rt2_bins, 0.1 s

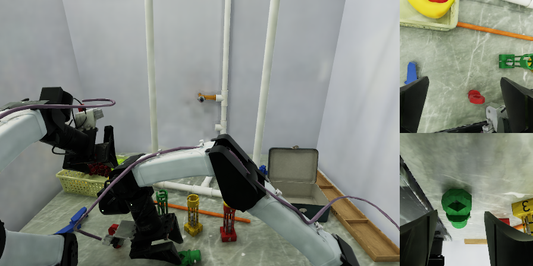R 104 63 36, 1 -27 -96, 100 3 0, 56. L 226 290 213, 72 -22 -66, -10 -97 21, 89. Camera -321 -11 520, 94 3 -35, 3 -100 0

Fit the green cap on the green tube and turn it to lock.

0 128 128 126 128 128 128 94 128 128 128 128 128 128 0
